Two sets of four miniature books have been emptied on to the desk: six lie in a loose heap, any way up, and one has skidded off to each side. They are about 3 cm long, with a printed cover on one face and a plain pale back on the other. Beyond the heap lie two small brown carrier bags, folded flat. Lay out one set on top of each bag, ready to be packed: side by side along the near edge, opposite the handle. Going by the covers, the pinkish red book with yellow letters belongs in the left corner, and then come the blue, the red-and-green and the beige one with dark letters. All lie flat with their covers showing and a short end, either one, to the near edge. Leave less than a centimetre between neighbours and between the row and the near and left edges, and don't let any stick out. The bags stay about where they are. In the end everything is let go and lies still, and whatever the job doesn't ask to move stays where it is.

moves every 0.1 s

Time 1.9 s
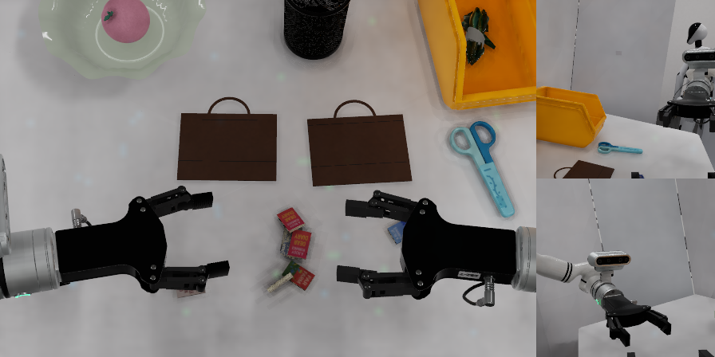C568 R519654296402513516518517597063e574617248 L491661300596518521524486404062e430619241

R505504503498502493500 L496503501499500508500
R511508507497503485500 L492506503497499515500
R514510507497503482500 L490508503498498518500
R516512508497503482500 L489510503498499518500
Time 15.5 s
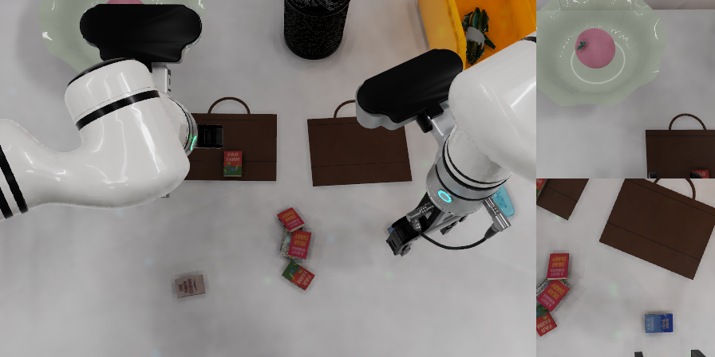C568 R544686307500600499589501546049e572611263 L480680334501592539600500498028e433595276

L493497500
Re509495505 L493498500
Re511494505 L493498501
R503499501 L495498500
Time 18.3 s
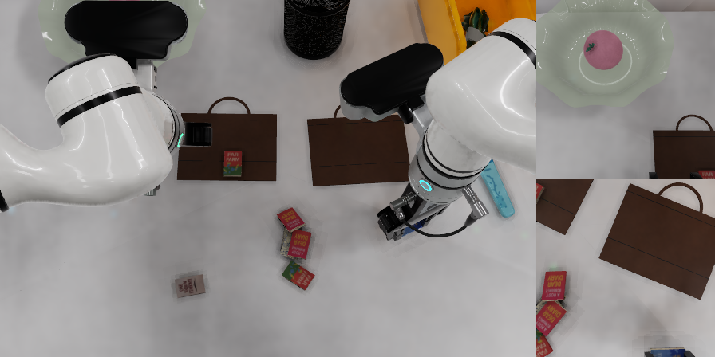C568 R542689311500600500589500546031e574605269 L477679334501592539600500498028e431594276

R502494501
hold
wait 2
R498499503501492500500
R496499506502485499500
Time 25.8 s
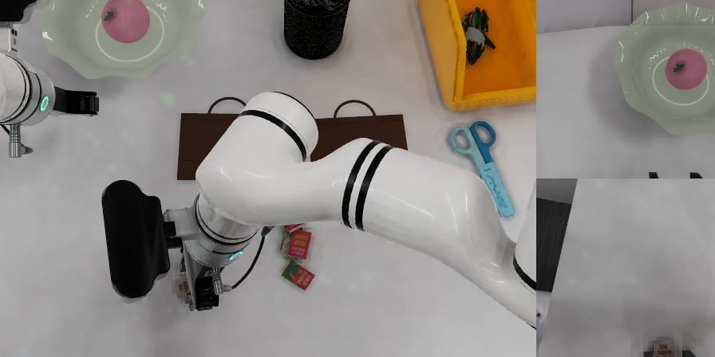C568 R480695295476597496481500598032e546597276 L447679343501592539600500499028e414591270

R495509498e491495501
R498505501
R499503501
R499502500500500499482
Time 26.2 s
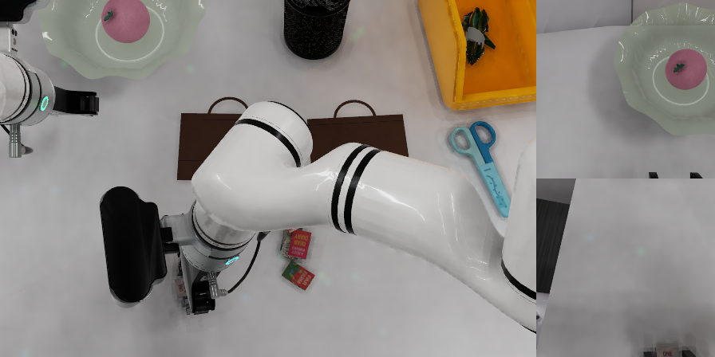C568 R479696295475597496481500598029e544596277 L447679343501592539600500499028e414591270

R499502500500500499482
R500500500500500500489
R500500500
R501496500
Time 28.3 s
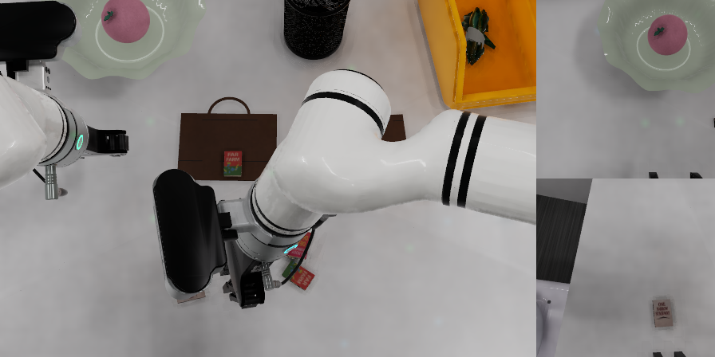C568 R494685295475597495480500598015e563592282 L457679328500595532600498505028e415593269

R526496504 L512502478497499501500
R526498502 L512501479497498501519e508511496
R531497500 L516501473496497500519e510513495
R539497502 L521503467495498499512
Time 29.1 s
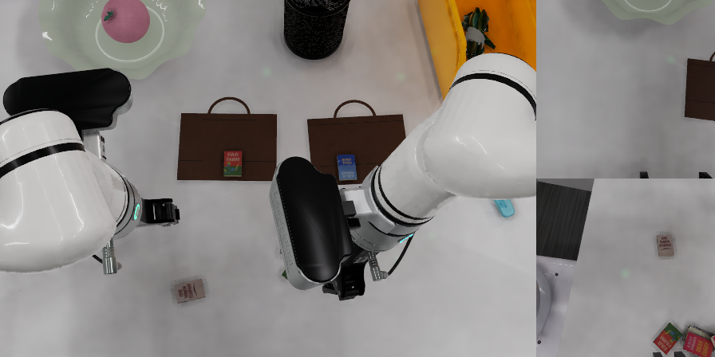C568 R518682296475597495480500598015e585589278 L469680308499597523599499512046e422600267

R526498502e520501489 L513502479497498500500
R522498501e517502489 L514502479497499500500
R524499499 L515504475497498501500
R527499500 L518504472497498500500e516513494
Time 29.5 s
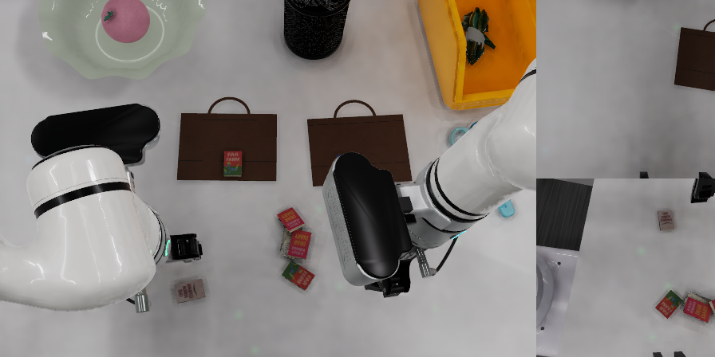C568 R528682296475597495480500598015e593588275 L475682299498598518599499515046e427603267

R521499501 L514503478497499500500e513510494
R510499500 L510505483497498500500
R502500500 L508506487
L507506489498499500500
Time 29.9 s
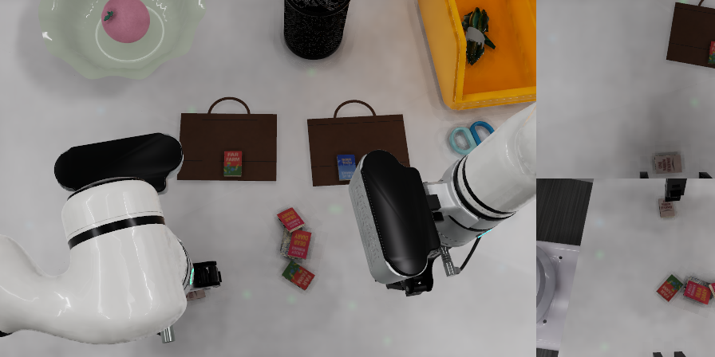C568 R532681296476597495481500598015e596587273 L480683292498599515599499517046e431606265

L505505491
L504504492498499500500
L503503493e501496504
L502503494e500495506
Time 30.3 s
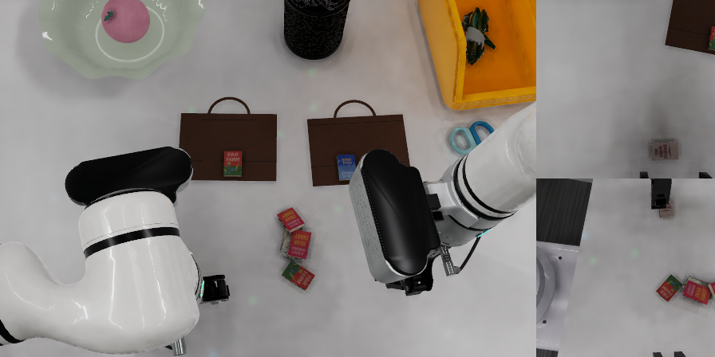C568 R532681297476597495481500598015e596587273 L481685289498599513598500518046e432606265

L502502497500499500500
L502502496
L503503495499499500500
L502502497
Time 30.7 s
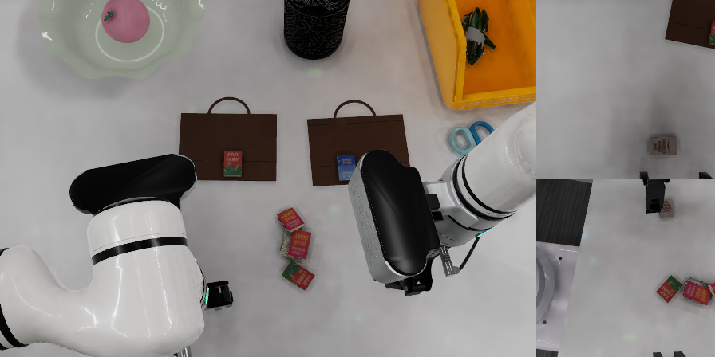C568 R531681296475597495481500598015e596587273 L482686288498599512598500520046e433606266

Le499496505
Le499495505
hold
hold
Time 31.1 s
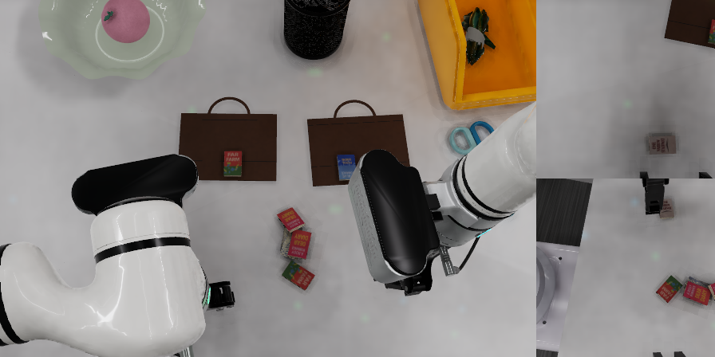C568 R531681296475597495481500598015e596587273 L483686287498599512598500520046e433605267

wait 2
L496510510500497500500
L494519521500494500500
L495520518500496500495
L500518509500499500495
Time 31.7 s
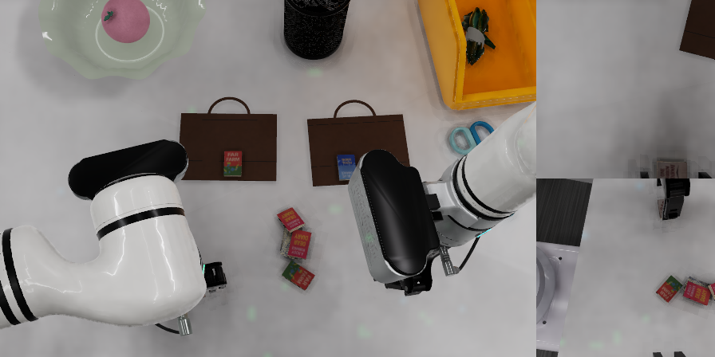C568 R531681296475597495481500598015e596587273 L480693294497599512597500525043e433605266

L502513503
L502509501
L501506500
L501505500e499495505
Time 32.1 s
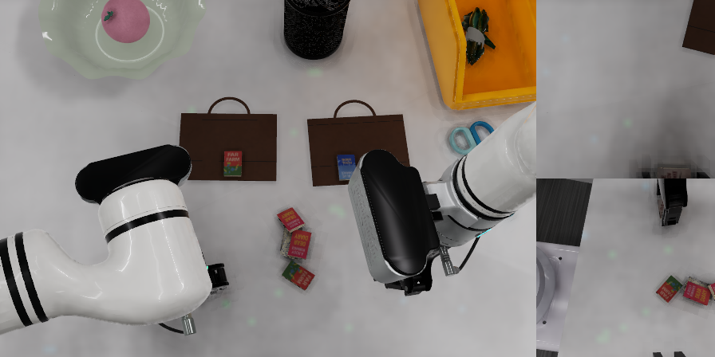C568 R531681296475597495481500598015e596587273 L481696294497599511597500525041e434606266

L501503500500501500482e498493507
L500501502500501500482
L500500501500500500489
L500500501500500500494
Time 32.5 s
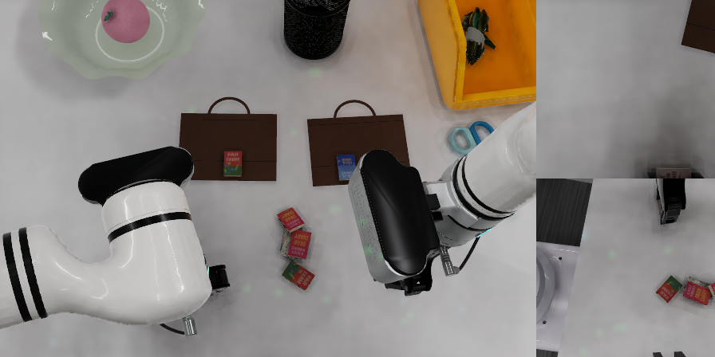C568 R531681296475597495481500598015e596587273 L481697294497599511597500524030e434604268

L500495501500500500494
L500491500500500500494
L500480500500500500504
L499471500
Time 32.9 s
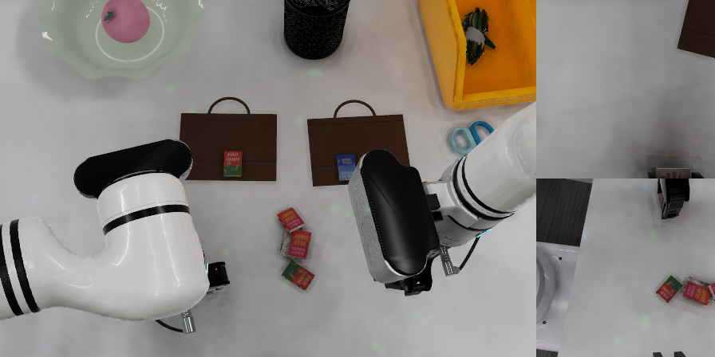C568 R531681296475597495481500598015e596587273 L481691294497599511597500524029e433603269

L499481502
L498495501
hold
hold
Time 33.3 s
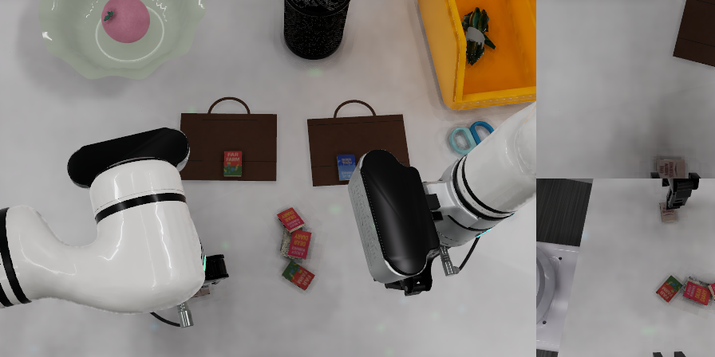C568 R531681296475597495481500598015e596587273 L481688294497599511597500524025e433602270

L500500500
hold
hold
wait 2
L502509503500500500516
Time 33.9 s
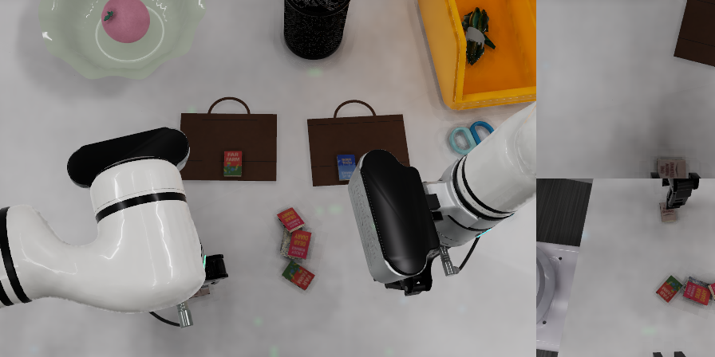C568 R531681296475597495481500598015e596587273 L481689294497599511597501525027e433602270

L504517507500500500516
L504517505500500499511
L504513502
L501510500
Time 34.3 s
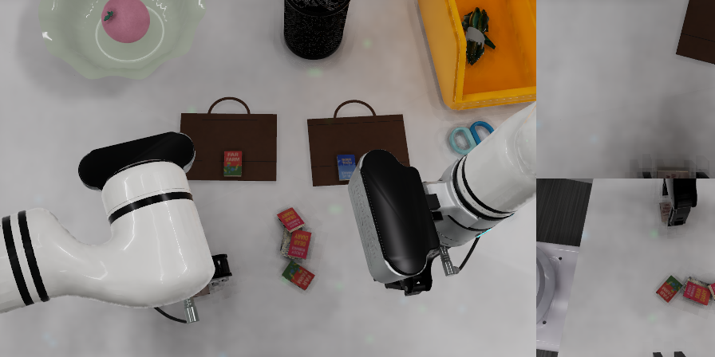C568 R531681296475597495481500598015e596587273 L481695296497599511597500525040e435603269

L502507500
L501505501
L501504501e501496504
L501503500501501500483e499495505
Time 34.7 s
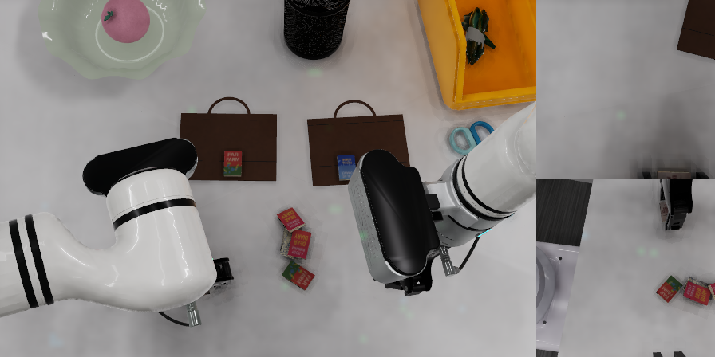C568 R531681296475597495481500598015e596587273 L482697296497599511597500524038e435603269

L500501502501501500483
L500501501501501499489
L500500501500500499494
L500495501500500500494
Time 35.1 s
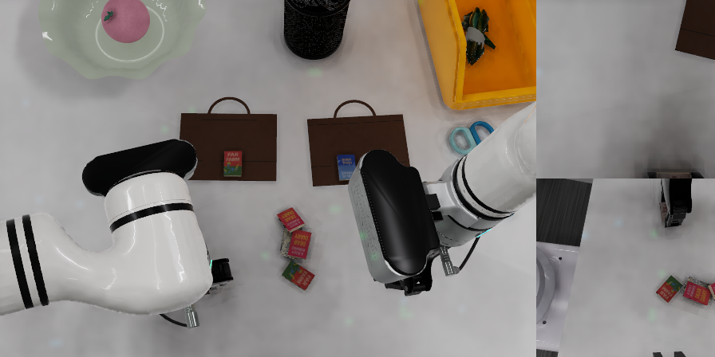C568 R531681296475597495481500598015e596587273 L482697296498599511597500524030e435602270

L500490501500500500494
L501479501500500500504
L499471501
L499481502
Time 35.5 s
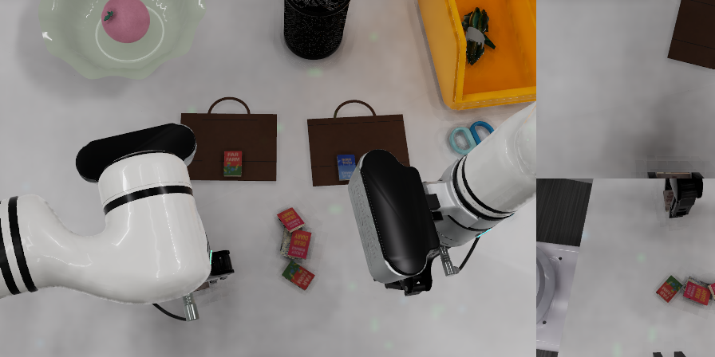C568 R531681296475597495481500598015e596587273 L482689296498599511597500524030e434600272

L498495502
hold
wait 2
R502500500501493498500 L501499503502509500500
R504500500502485496500 L503499506503517501500
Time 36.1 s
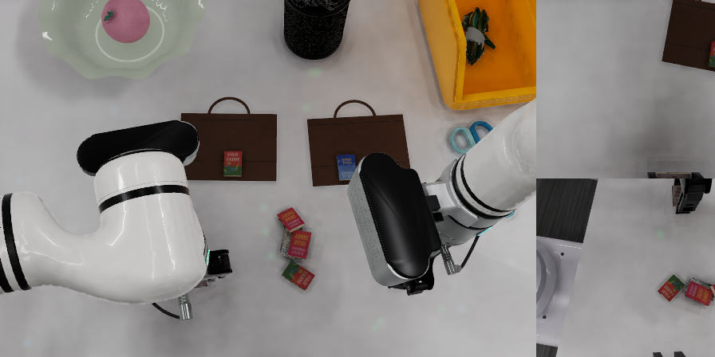C568 R532681297477597495474499596015e595587274 L482688296498599513599500515030e433599273

R505500500503482495500 L505499510503519501500
R505500500503483495500 L506498513503519501500
R506500500503483494500 L506498515503519502500
R507500500504482494500 L507498517503519502500
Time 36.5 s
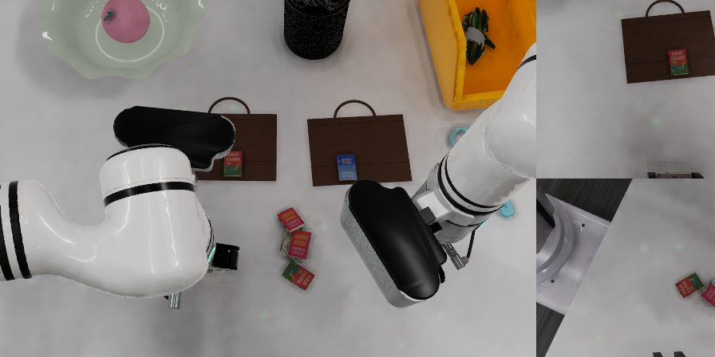C568 R534681296486599494450498587015e591584278 L484688302500599517599503486030e434595275

R507500501504482495500 L509498519503518501500
R508500500503482495500 L509499520503518501500
R509499501503482495500 L509499520503519501500
R508499501503482495500 L509498520503519501500e503497503
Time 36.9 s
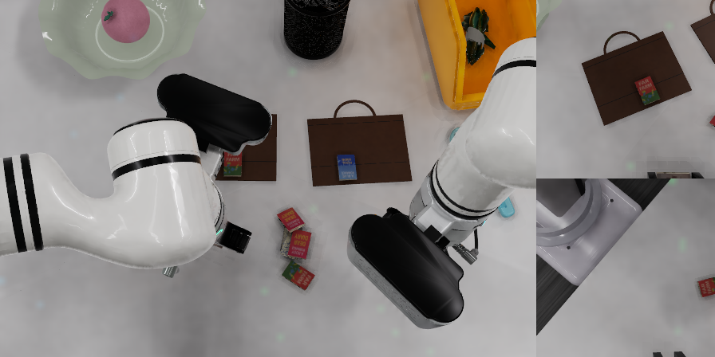C568 R537681296494600496429498570015e589582280 L488687310503598520591506458030e436592278

R508500501504483494500e494501502 L509499521504519501500e504498502
R508500501504483494500e495502502 L511500520503518501500
R503500500502490497500 L511500519503519501500
R502500501501497499500 L511500519503519500500
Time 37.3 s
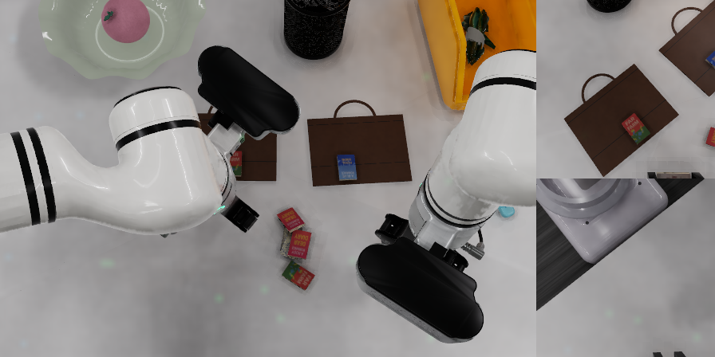C568 R539681297500600500417500556015e587583281 L492687318508597523575510434030e438590279

L510501519503519501500
L509501520503518501500
L511502518503518501500
L511504517503518501500
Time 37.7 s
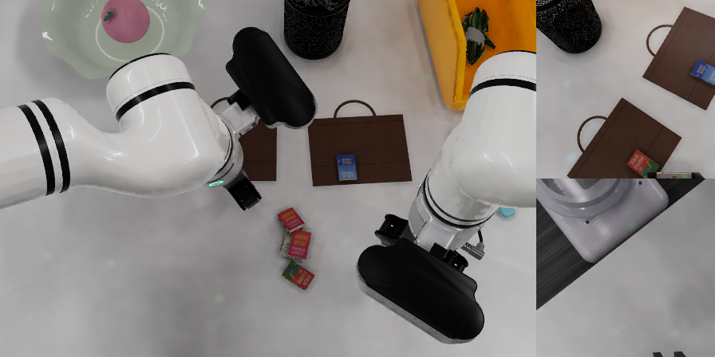C568 R539681297500600500417500556015e587583281 L495688326512596525553515416030e441589281

L510505514502519501500
L508505511502519501500
L508504509503518500500
L507505507503518500500
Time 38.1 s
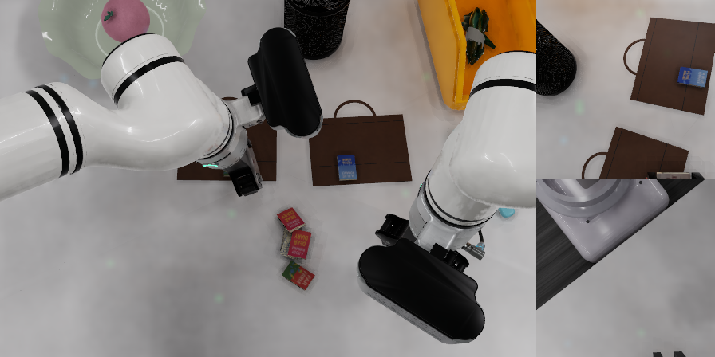C568 R540681297500600500417500556015e587582281 L497690331517595525526520405030e444589281

L505506506502518501500
L504506504502518501500
L505502501501510499500
L503503500500504499500
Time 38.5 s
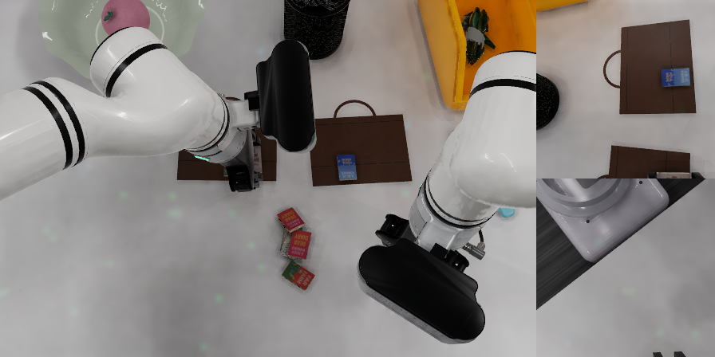C568 R540681297500600500417500556015e587582281 L498692332521595523506522403030e446590280

L502505502501505500500
L503505502501506500500
L504503500500504500500
L502503500
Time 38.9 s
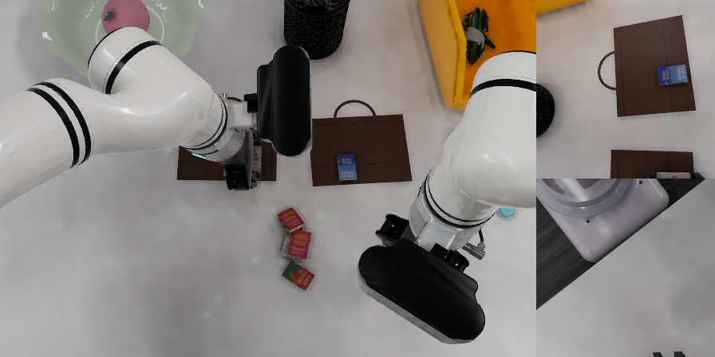C568 R540681297500600500417500556015e587582281 L499693333522595522499523403030e448591280

L502505500
L502503500
L503501499
L502500500
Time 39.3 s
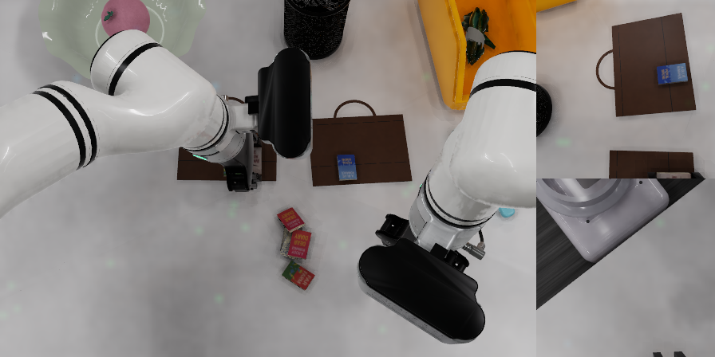C568 R540681297500600500417500556015e587582281 L499695333522595522499523403030e449591279

hold
hold
L502500500
hold
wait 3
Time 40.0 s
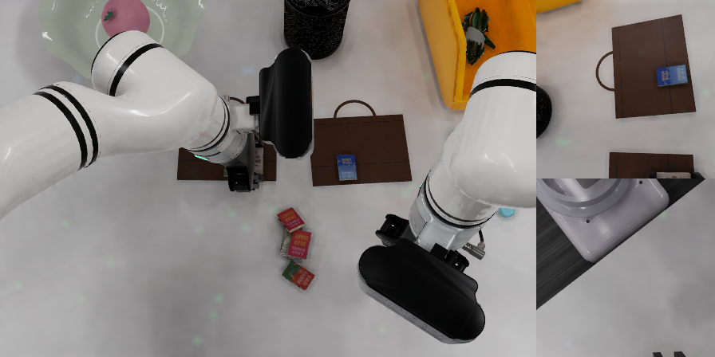C568 R540681297500600500417500556015e587582281 L499695333522595522499523403030e449591279

L500500500500500500514
L500499500500500500508
hold
hold
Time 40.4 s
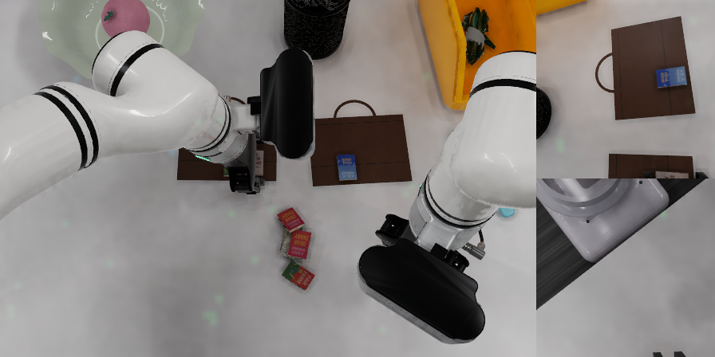C568 R540681297500600500417500556015e587582281 L499694333522595522499523403039e449591279

L499493500
L499486500
L495484503500492500500
L492484505499484499500
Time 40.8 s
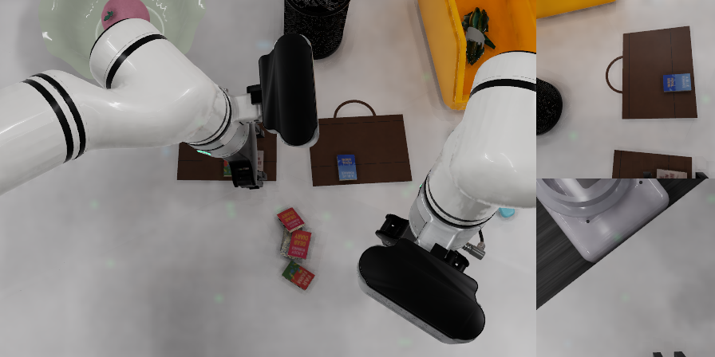C568 R540681297500600500417500556015e587583281 L500689333522595523509521403039e446589281

R486499503498500501500 L488486507499485499500
R471499507496500502500 L484487510499485499500
R470499506497500503500 L486491508500489500500
R471501504497500502533 L487493507500491500500
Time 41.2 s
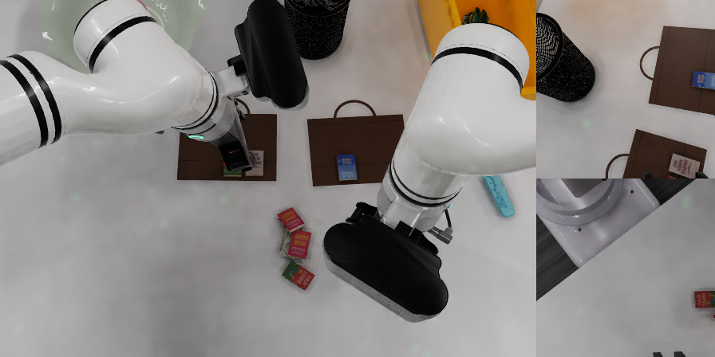C568 R532681299498600497417500556015e581583283 L495685336519595526527520406039e442586282

R468502506497500502533 L486494507499489499500
R464501506497499503522 L484494509499489499500
R477501502498499502505 L490497505499493500500
R482504502498500502500 L491498504499493500500
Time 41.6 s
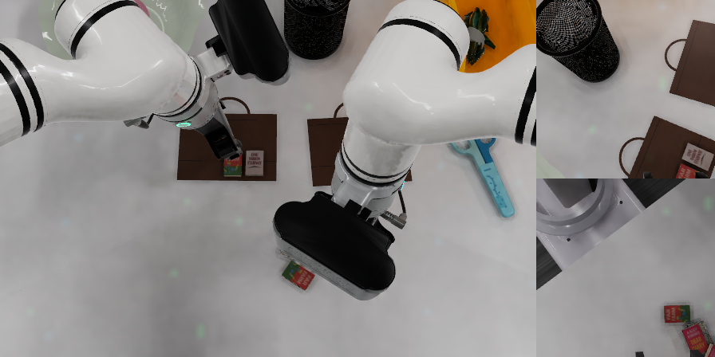C568 R521682302496600493417500555047e570584285 L490683339516595527541518411039e440585282

R483508502497500502500 L491497505499492500500
R482508501498500502500 L490497506499492500500
R485506500498500501500 L492497505500493499500
R488505500 L493498503500495499500
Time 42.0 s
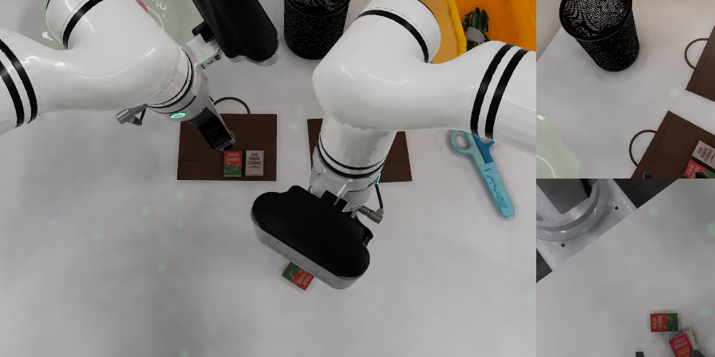C568 R517685303494599491417500555047e564586285 L488682340515595527550517415039e440584283

R491503500499500501500 L495499502
R494501498 L495499503499495500500
R497500499 L494499503499493500500
R498500499 L495498502499493500500
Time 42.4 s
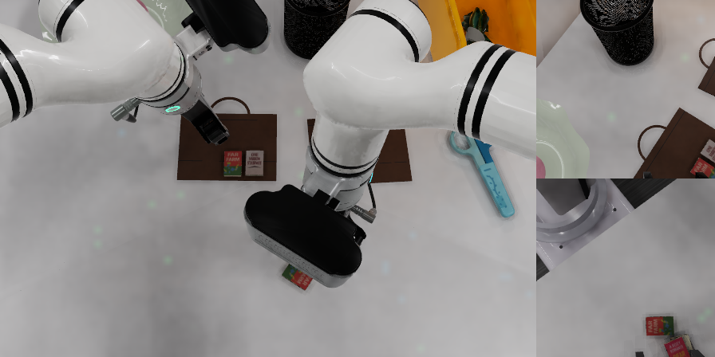C568 R515686304494599490417500555047e562586285 L485681342513595528557516419039e440584283

R498499499 L496498502499494500500
R498499499 L495498503500494499500
L496500501500495499500
L496500501
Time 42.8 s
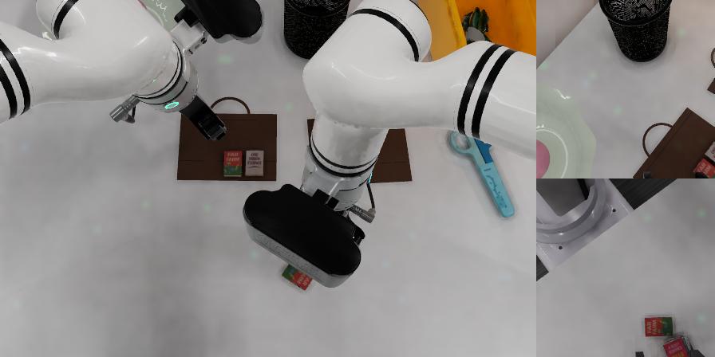C568 R515686304493599490417500555047e562587285 L484681342512595528563515423039e439584283

L498500501
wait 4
R493509490500500500494
R486518480500500500494
R490514483
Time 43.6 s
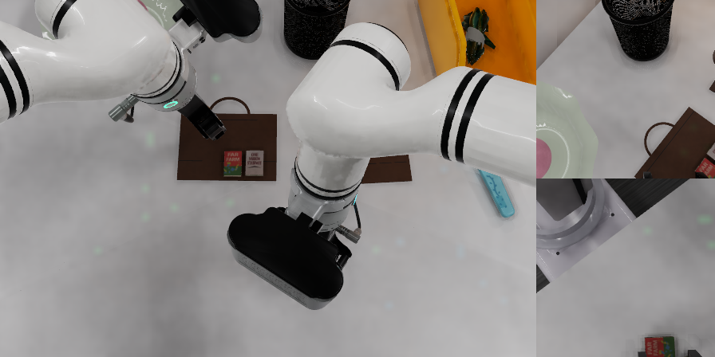C568 R511690299493599490417500556042e560589284 L484681343512595528563515424039e439584283

R496513492
R499518498
R500517497
R500512498
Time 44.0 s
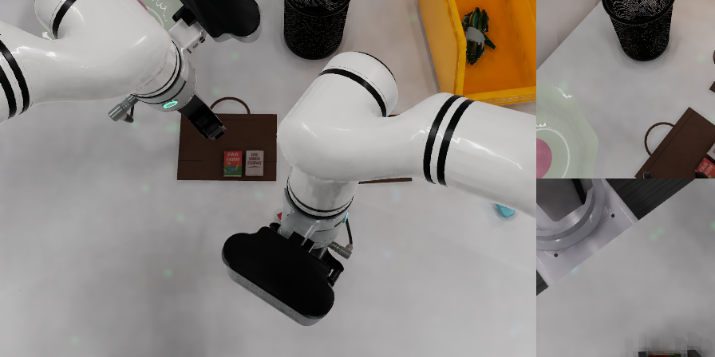C568 R510695297493599490417500555042e558592282 L484681343512595528563515424039e439584283

R501508500
R501506500
R501504500500500500483
R501503500500500500483
